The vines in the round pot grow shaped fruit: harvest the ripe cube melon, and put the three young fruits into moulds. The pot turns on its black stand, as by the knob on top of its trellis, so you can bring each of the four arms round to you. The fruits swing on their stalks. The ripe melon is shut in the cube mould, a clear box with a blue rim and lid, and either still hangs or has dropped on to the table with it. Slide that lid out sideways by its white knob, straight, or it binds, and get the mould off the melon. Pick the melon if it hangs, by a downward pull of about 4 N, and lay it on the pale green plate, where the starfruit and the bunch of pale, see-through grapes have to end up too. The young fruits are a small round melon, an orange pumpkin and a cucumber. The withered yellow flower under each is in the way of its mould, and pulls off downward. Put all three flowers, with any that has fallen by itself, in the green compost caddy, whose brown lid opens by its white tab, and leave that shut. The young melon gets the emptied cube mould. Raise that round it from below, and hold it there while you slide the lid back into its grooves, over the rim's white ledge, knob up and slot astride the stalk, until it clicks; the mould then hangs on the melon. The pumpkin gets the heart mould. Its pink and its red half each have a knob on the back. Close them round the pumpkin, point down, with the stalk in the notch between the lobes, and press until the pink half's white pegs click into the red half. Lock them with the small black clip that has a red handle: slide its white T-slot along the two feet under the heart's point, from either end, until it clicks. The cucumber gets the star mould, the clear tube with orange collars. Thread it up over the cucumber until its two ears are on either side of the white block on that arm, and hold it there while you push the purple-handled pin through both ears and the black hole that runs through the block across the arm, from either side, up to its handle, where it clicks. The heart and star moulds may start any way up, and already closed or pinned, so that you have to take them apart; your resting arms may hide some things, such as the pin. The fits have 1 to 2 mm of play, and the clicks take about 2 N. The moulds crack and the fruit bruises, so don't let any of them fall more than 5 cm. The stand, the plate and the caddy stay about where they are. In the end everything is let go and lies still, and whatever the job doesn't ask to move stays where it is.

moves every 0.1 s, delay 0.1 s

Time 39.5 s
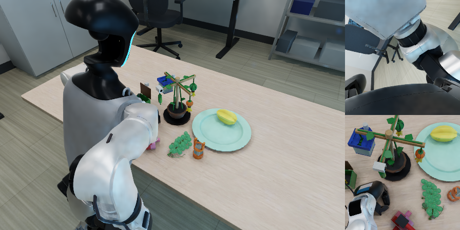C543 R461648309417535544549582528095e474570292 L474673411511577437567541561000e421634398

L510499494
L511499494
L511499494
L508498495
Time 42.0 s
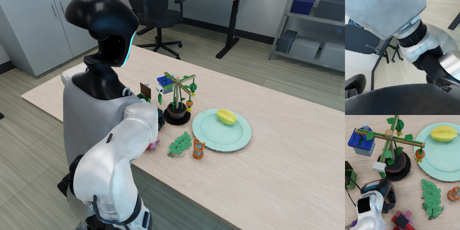C543 R461648309417535544549582528095e474570292 L478672409510577437568540561000e426634399

L499501497e502484535
L497504493497500501500
L496504492497500502500
L497503495
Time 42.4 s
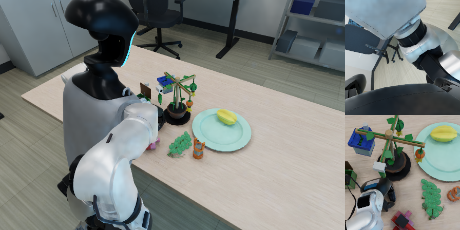C543 R461648309417535544549582528095e474570292 L479672409510578438569539561000e426630408

L498501500
hold
L499501502
L499500502
L499500502
L499501502
L499501502
L499500502
L499500502
L499500502
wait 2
L495500506
L490500511
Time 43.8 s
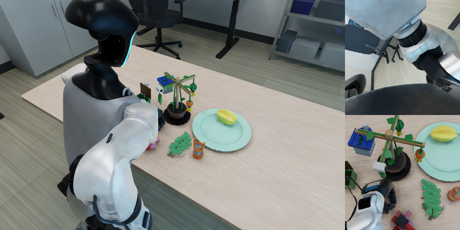C543 R461648309417535544549582528095e474570292 L478672408509577437569540560000e425630408

L482490518
L477480521
L473465522499501500500
L474456518498503501500
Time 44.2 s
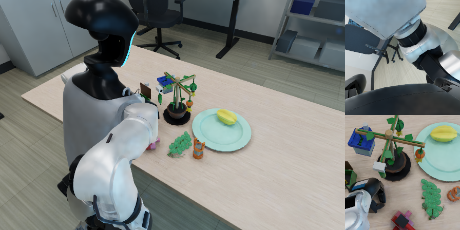C543 R461648309417535544549582528095e474570292 L471669415508578438568541561000e419626412

L471461515498505504500
L469471512498506505500
L470479511499506505500
L469488511499507505500
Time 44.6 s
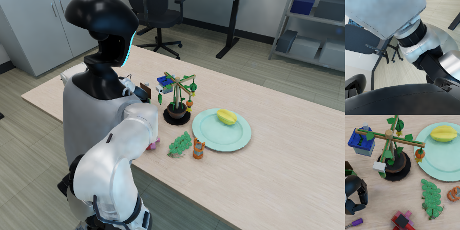C543 R461648309417535544549582528095e474570292 L459657420500577437569546556000e410615417

L467495513498508505500
L468499513498507505500
L467500514498506502500
L466501513498506499500
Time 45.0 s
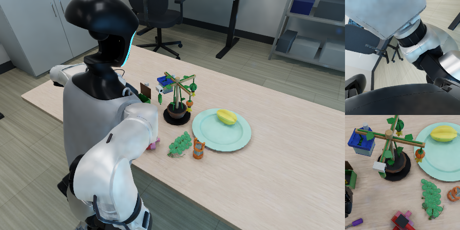C543 R461648309417535544549582528095e474570292 L447656423487575435570553548000e401607416

L475500511499505498500
L480497513500505493500
L477498514501505491500
L472499516501504489500
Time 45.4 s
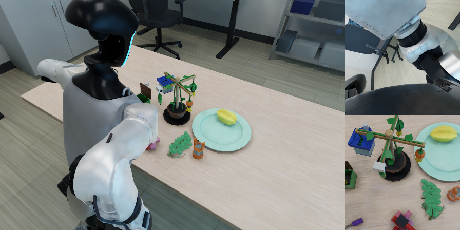C543 R461648309417535544549582528095e474570292 L436657425484573433574554541000e395600413

L478499519503504486500
L482504518504503487500
L484508516504502489500
L485510511503501492500
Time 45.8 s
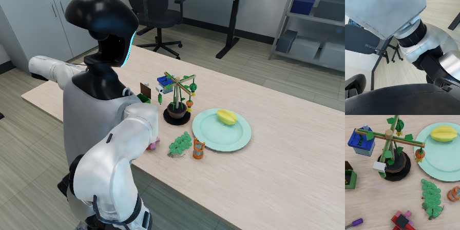C543 R461648309417535544549582528095e474570292 L428658429491575435582542537000e392596410

L487507507502501496500
L489506504501500497500
L490506503500500497500
L490507502500499497500
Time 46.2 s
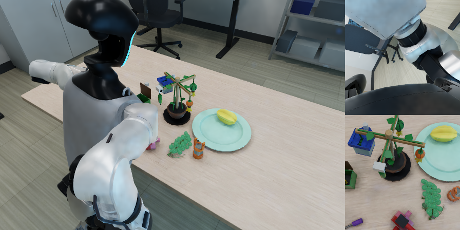C543 R461648309417535544549582528095e474570292 L425661430495577436586536536000e391598409

L489507502500499498500
L489506502500499498500
L490506502500499498500
L490506501500499498500
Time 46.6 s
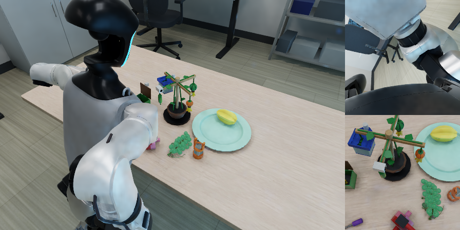C543 R461648309417535544549582528095e474570292 L423664430497577436588533535000e391601408

L492504501
L493501502
L495500503
L496499503
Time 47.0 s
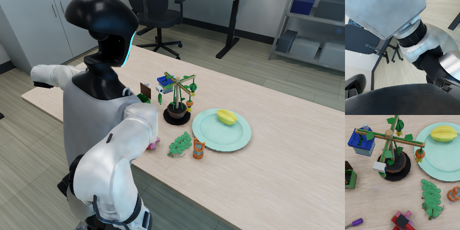C543 R461648309417535544549582528095e474570292 L422665430498577436588531534000e392602407

L496499503
L496499502
L496499502
L496499503
L496499503
L495500503
L495500503
L495499503
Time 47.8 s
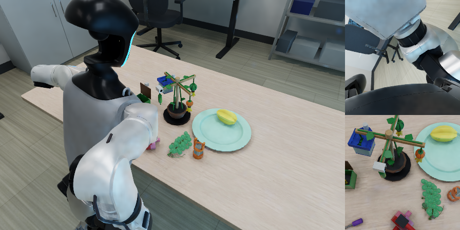C543 R461648309417535544549582528095e474570292 L422665430498577436589531534000e392602408

L496499502
L496499503
L496499503
L496499502
L496499503
L496499503
L496499503
L496499503
L496499503
L496499503
L496499503
L496499503
L497499502
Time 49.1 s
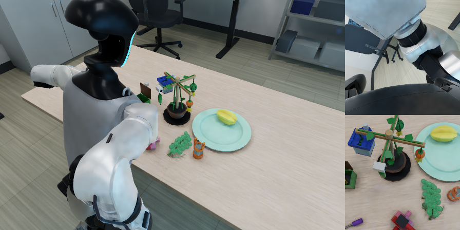C543 R461648309417535544549582528095e474570292 L421665430498577436588532535000e391602407

hold
L500502501
L500505501
L500508501
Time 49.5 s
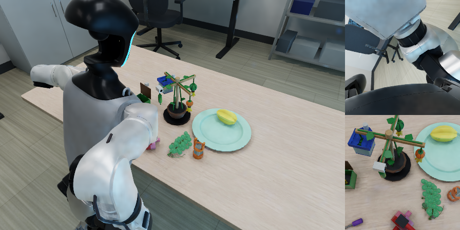C543 R461648309417535544549582528095e474570292 L421665431499577436588531536000e392602407

L498508498
L498508498
L498508499
L499510499
